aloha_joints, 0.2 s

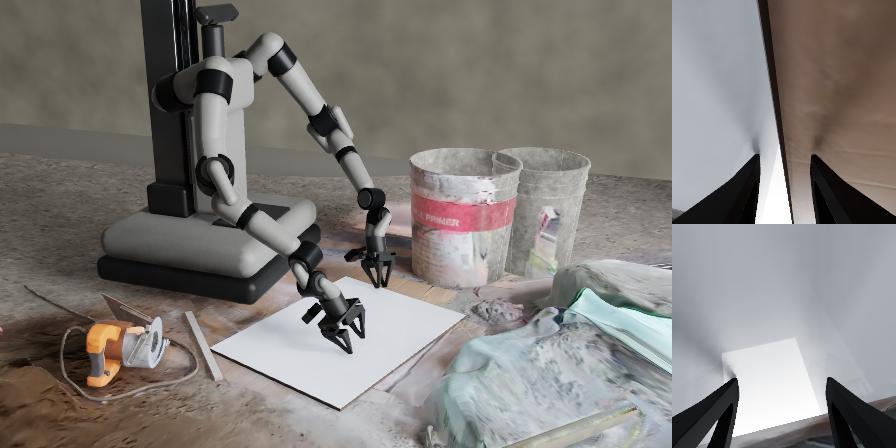R joints -20 34 -29 -61 -111 -34 -6, 490 -284 29, 42 15 -90, 20 95 25, 55. L joints -34 18 -66 -55 -113 -28 -2, 442 73 18, 25 -32 -91, 37 90 -22, 31. Camera 985 -1702 875, -34 88 -34, 93 36 0
[-0.587, 0.318, -1.154, -0.961, -1.980, -0.496, -0.031, 0.34, -0.345, 0.592, -0.514, -1.056, -1.932, -0.588, -0.106, 0.61]

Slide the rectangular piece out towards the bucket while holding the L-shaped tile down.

[-0.592, 0.311, -1.156, -0.951, -1.976, -0.517, -0.041, 0.34, -0.350, 0.592, -0.520, -1.057, -1.919, -0.608, -0.126, 0.61]
